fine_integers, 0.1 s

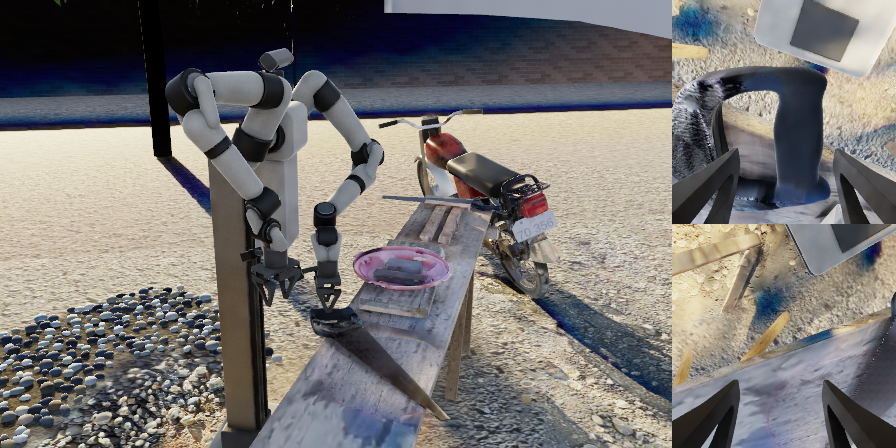R 127 -331 173, -1 0 -100, 50 86 0, 53. L 202 -116 58, -1 0 -100, -32 95 0, 59. Base. Camera 538 -1588 845, -19 92 -34, 98 21 0
12678,-33060,17327,-8172,-30272,-24,5274,20235,-11600,5805,5093,-30896,-31,5936,0,0,0

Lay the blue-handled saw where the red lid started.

12680,-33074,17328,-8202,-30278,-10,5409,20443,-11213,6784,5150,-30914,-166,5977,0,0,0
